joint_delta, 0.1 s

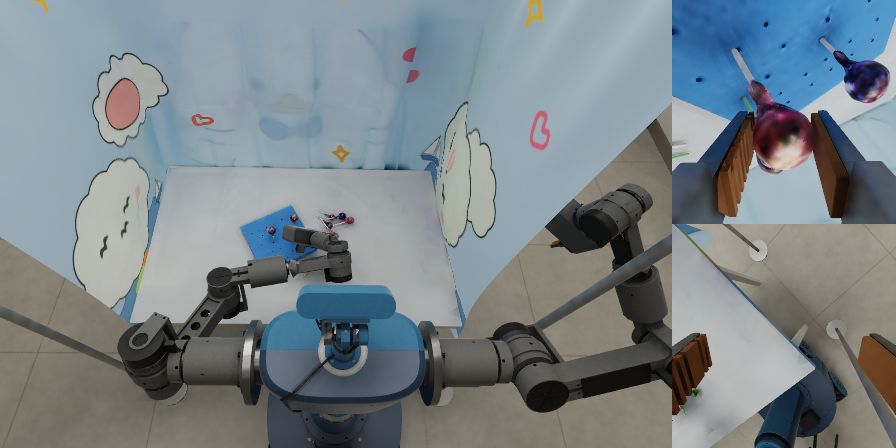R joints 54 19 -100 -70 -121 -100, 300 -494 382, 30 1 -95, -67 -71 -22, 68. L joints 16 112 -55 -34 106 110, 460 137 87, 53 45 -71, -11 87 48, 25. Camera -174 26 1229, 50 -2 -86, 0 -100 2

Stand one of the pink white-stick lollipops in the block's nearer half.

L502499503503495503485
